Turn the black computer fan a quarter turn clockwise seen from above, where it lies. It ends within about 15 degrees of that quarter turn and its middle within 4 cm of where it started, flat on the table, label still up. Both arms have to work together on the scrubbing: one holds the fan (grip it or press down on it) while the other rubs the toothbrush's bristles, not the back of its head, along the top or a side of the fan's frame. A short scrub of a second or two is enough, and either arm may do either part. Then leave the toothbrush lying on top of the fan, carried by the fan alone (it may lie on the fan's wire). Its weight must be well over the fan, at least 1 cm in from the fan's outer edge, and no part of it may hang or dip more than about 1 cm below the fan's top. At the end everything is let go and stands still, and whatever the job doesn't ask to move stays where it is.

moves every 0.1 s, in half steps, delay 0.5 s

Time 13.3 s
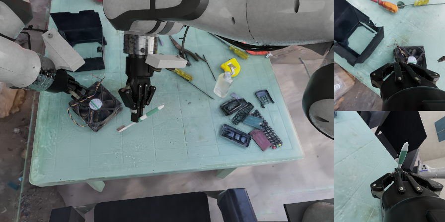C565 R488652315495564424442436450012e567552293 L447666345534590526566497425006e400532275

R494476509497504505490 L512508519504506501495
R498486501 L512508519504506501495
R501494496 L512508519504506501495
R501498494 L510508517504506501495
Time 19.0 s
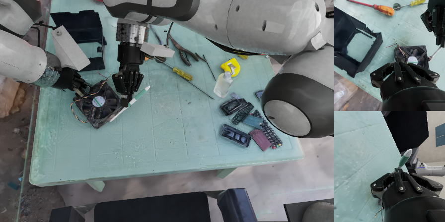C565 R480657329490564424454429446011e565573302 L450668349536590526560500420006e400535279

R505504512498492508490 L499508498
R505504512500476525490 L499508498
R505504514502468535490 L499508498
R516496500499480522490 L499508498
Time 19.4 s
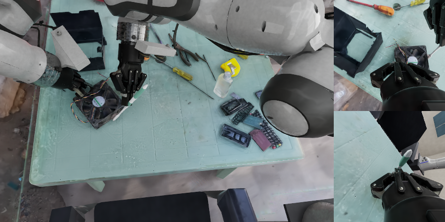C565 R480657330490564424437437455011e565573302 L450668349536590526560500420006e400535279

R528490488497494505490 L499508498
R537456476 L499508498
R543422469 L499508498
R535426476 L499508498
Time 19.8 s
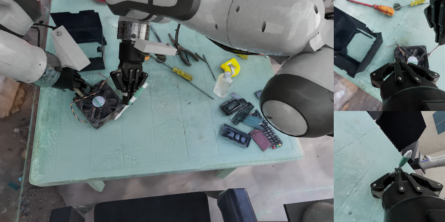C565 R481657331490564424436438455011e565574302 L450668349536590526560500420006e400535279

R528446480e525426490 L499508498
R522476485e519456497 L499508498
R517500490 L499508498
R514508493 L499508498
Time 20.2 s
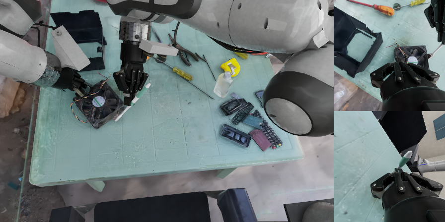C565 R482656330491564423443433452011e566572302 L450668349536590526560500420006e400535279

R513508499 L499508498
R510502502 L499508498
R505496503 L499508498
R501494502 L499508498
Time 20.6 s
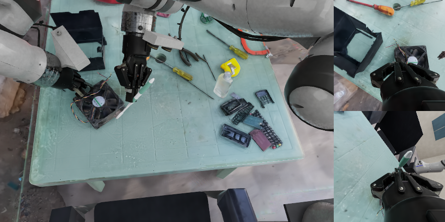C565 R484646327490564423443433452011e568561299 L450668349536590526560500420006e400535279

R500496502 L499508498
L499508498
L499508498
L499508498
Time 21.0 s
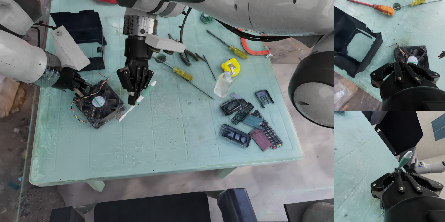C565 R486648326491563423443433453011e569560300 L450668349536590526560500420006e400535279

L499508498
L499508498500498500515
L499508498500498500515
L499508498500498502515
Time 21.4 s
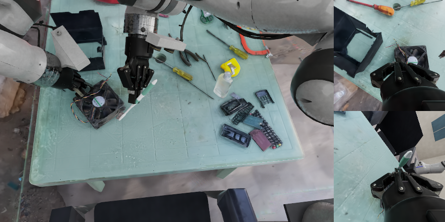C565 R486647327491563423443433452011e570559300 L450668349536590526560500420006e400535279

L498502501500498500506
L497494503
L497492503
L497492503
L500492502
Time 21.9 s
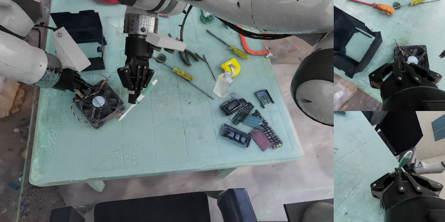C565 R486647326491563423443433452011e570559300 L450668348536590525560499420015e400536279

L500492502
L500490502
L500490502
R500498498507496506490 L500466502
R501492496512494511490 L498440501
R499484496521488524490 L498414491
R498472491531484532490 L501396480
R488466491537480540490 L496382450
R480462489543478544490 L490376423
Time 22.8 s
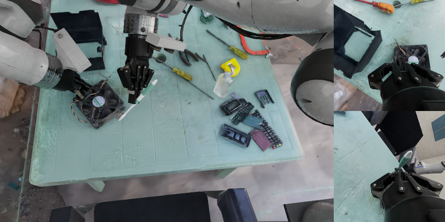C565 R486647327491563423444433452011e570559300 L450669348535590525560499420021e400536279

R467468490544476546490 L480384390498500501540
R457478489544476546490 L471392367495498503540
R446488493542476545490 L463408349496498501540
R437496497542476547490 L462420338496498501540
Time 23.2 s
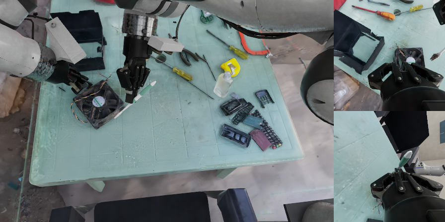C565 R483647328486570429455432442011e570554297 L449659349536589527560500420021e402531274

R430504501541476549490 L461436340498498500540
R425508504541478551490 L460448346498496500540
R426514508539478551490 L463460365500496500531
R428518509539478551490 L468470381502496500523
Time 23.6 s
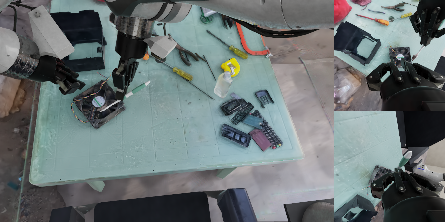C565 R476644328476580445479440423011e572543290 L448643338536590527559501419037e400521260

R437522511537480548490 L475478403504496501514
R443526513536480546490 L481486419504496501505
R455528514531482541490 L486490441
R465528516526486537490 L488492458
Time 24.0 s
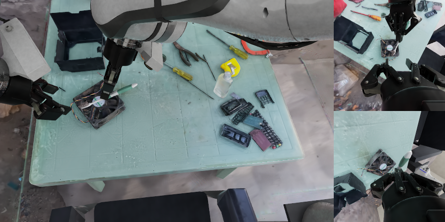C565 R466645330464584458500455410011e572540287 L444635320536590524558499419066e393513245

R476524515521488532490 L487494476
R482520514516492527490 L489496487
R487512509511494521490 L489498493e504498483
R488504507506496516490e514512528 L489498495e506498485
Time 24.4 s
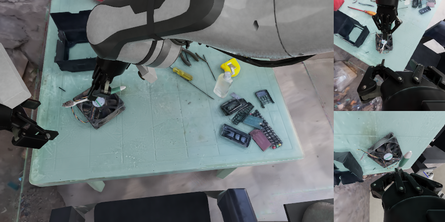C565 R456649331447580472522481404011e571541286 L440632304535590525559499419089e386509231

R489498503503498511490 L491498496
R489494503500502508490 L495498497
R491494502499502506490 L497496495
R491496502 L499496496
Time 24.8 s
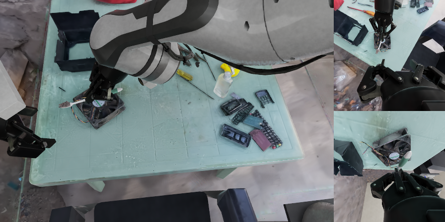C565 R453654332438575477530496405011e571543289 L440631300536590525559499419089e384509227

R493496502 L501496496
R495498503
R495498503
R495500503
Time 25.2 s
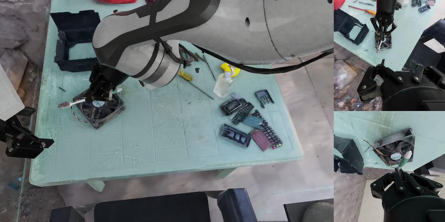C565 R452655333436573478532500405011e572544291 L439631300534590526560500420089e384509226

R496500501
R496498501
R496498501
R496498501
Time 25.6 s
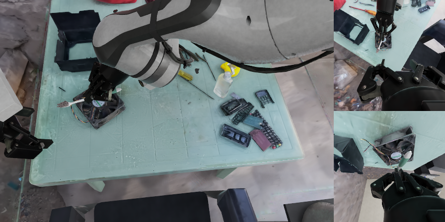C565 R452654333435572478532500405011e573544292 L439631300535590527560501420089e384509225

R498498501
hold
hold
hold
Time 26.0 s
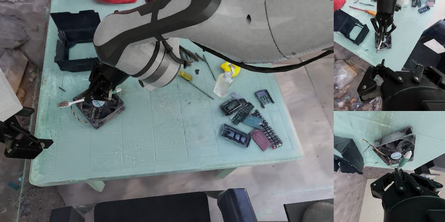C565 R452654333434572478531500405011e573545292 L439631300535590527560500420089e384509224

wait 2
R496516499
R494530499
R492538498
R492530500
R494526501
R494520501
R496518501
R496518501
R496520501
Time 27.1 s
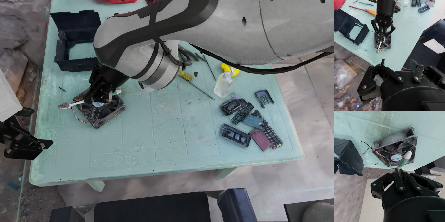C565 R451658333434572478532499405011e572546293 L439631299535590526560500420089e384509224

R496520499
R496516499
R496508499
R496504501
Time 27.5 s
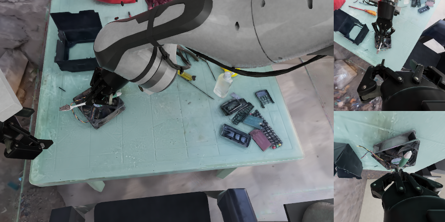C565 R451661333434572478532499405011e571549294 L439631299535590526560500420089e384509224

hold
hold
R498502500502500500517
R498502500502500500517
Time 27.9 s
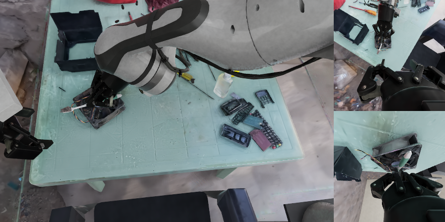C565 R451664333434572478532499405011e570550295 L439631299535590526560500420089e384509225

R500502500500500500517
R500500498500500500509
hold
hold
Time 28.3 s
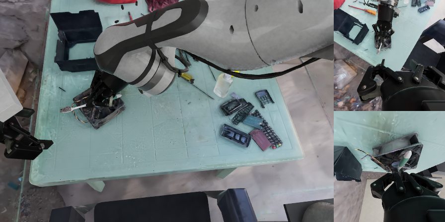C565 R451664333434572478531500405011e570551295 L439631299535590526560500420089e384509225

hold
hold
hold
hold
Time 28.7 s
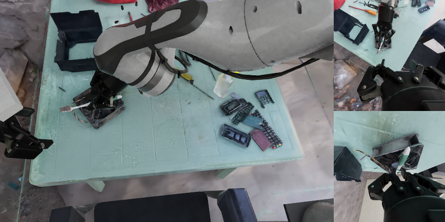C565 R451664333434572478531500405028e570551295 L439631300535590526560500420089e384509225

hold
R506476501
R510454502
R519416505
R530384505
R547358503497498497540
R564346499495498495540
R573356495494498490540
R578370493494498490540
R571402487495498488538
R565428485495498488528
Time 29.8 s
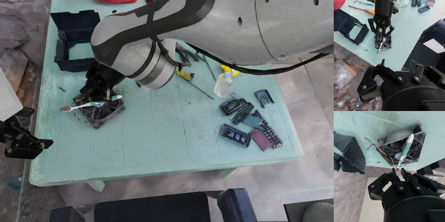C565 R449654335432570480531503405030e572546293 L439631300535590526560500420089e384509225

R553464484495498488519
R545488484495498488509
R537504484494498490500
R534508486494498490500
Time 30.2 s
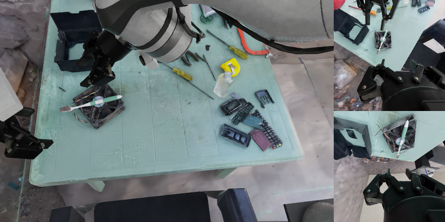C565 R453631338430569480531504405065e579535287 L439631300535590526560500420089e384509225

R532508487494498490500
R530504489494498490500
R525500490496498493500
R518498492
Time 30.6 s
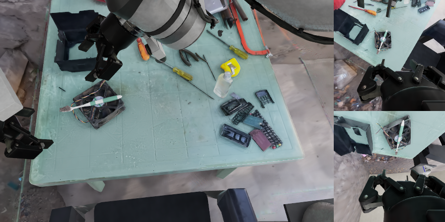C565 R456623338431570481531504405088e583530284 L439631300535590526560500420089e384509225

R512498495
R505498497
hold
hold
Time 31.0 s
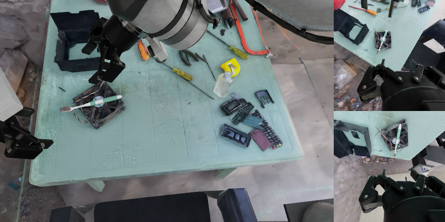C565 R458625337433571479531501405088e584529284 L439631300535590526560500420089e384509225

R496502501
R496502501
R496502501
R496502501
